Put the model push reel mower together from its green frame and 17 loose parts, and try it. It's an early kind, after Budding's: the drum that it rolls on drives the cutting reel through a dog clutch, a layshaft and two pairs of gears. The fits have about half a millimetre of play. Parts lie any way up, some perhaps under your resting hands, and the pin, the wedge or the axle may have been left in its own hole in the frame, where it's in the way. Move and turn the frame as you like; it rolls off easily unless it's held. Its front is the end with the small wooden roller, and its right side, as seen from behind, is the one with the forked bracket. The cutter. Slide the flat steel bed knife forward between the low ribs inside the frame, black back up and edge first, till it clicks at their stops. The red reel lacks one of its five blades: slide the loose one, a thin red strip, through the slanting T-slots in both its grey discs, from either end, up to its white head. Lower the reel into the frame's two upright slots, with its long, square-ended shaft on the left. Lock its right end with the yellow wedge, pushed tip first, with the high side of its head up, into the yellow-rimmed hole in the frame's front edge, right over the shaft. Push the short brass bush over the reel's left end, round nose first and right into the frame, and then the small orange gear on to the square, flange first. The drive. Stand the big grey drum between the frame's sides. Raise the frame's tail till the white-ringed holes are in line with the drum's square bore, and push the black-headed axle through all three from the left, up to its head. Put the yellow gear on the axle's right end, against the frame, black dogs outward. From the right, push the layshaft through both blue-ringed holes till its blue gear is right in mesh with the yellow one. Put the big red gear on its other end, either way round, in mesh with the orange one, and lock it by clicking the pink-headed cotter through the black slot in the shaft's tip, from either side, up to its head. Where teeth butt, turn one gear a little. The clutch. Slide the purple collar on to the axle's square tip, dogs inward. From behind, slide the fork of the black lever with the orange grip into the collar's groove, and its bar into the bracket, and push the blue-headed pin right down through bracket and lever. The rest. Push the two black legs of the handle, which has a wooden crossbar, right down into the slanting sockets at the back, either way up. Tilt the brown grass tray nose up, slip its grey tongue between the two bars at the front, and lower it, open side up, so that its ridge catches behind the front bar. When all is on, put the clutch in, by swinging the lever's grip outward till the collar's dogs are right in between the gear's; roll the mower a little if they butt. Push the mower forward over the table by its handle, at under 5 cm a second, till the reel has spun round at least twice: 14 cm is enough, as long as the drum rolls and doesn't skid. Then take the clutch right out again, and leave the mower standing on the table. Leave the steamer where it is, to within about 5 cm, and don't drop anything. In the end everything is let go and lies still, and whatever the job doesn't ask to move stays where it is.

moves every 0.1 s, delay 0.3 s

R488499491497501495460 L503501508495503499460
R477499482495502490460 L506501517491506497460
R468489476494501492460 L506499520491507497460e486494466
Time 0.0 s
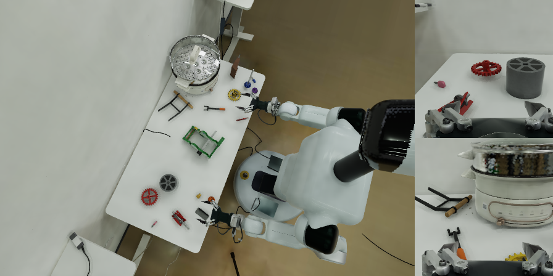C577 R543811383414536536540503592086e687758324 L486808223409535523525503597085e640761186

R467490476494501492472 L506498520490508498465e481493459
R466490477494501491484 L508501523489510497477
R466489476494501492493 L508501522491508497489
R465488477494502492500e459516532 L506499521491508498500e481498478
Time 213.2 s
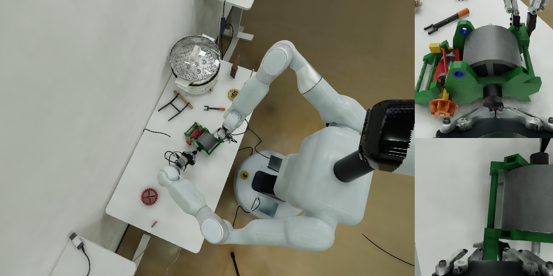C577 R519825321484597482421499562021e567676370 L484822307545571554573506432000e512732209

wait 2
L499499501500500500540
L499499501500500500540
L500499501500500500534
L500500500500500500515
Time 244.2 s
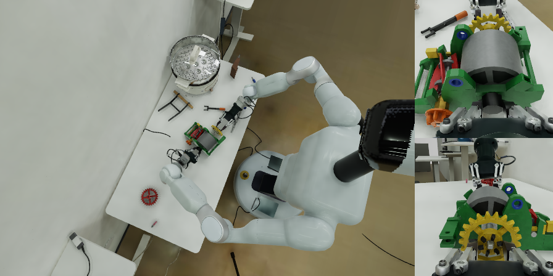C577 R511822335435527429426500567035e624736388 L487823310545571554573506432028e512733210

R496499495
R496499496
R496499495
R496499495
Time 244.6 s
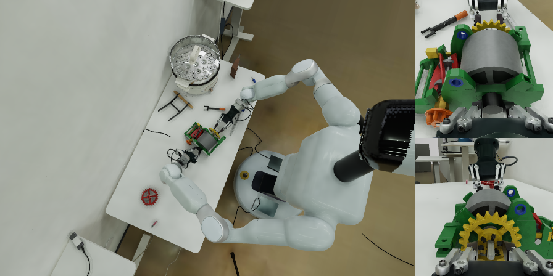C577 R509822332435527429426500568035e623738387 L487823310545571554573506432028e512733210

R495499495e502507496
R495500495e503508495
R495499495
R496500496
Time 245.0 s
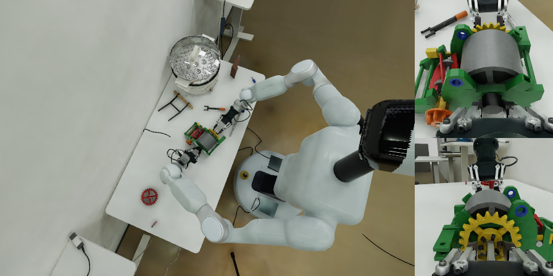C577 R507822331435527429426500567035e623739386 L487823310545571554573506432028e512733210

R497500497
R498499498
R498499498
R498500498
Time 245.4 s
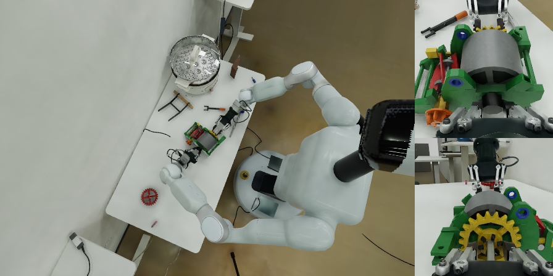C577 R506822330435527429426500567035e623741385 L487823310545571554573506432028e512733210

R498500498
R498499498
R498499498
R498500498
R498500498
R498499498
R498499498
R498500498
R498500498
R498499498500500500514
R498499498500500500513
R498499498500500500511
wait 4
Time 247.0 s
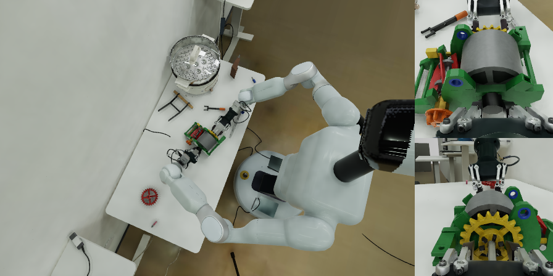C577 R506822329435527429426500567046e623741385 L487823310545571554573506432028e512733210

R505498506
R510496512
R518496520502500501500
R522496526504499501500
R522498525511497503500
R519499524517496505500e523484508
